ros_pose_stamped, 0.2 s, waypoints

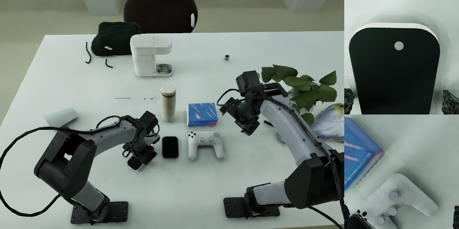R 284 -230 159, 24 5 -97, -70 -69 -20, 93. L 211 140 14, 1 0 -100, -64 -77 0, 83. Camera -118 35 826, 55 -3 -83, -4 -100 2
right_pose: {position: {x: 0.2839, y: -0.2303, z: 0.1590}, orientation: {x: -0.913, y: 0.388, z: -0.100, w: 0.069}}
right_gripper: {position: 0.0935}
left_pose: {position: {x: 0.2109, y: 0.1398, z: 0.0136}, orientation: {x: -0.940, y: 0.340, z: -0.003, w: 0.001}}
left_gripper: {position: 0.0834}

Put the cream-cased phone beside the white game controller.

right_pose: {position: {x: 0.2838, y: -0.2302, z: 0.1589}, orientation: {x: -0.913, y: 0.388, z: -0.100, w: 0.070}}
right_gripper: {position: 0.0937}
left_pose: {position: {x: 0.2082, y: 0.1423, z: 0.0382}, orientation: {x: -0.941, y: 0.340, z: 0.003, w: 0.002}}
left_gripper: {position: 0.0846}
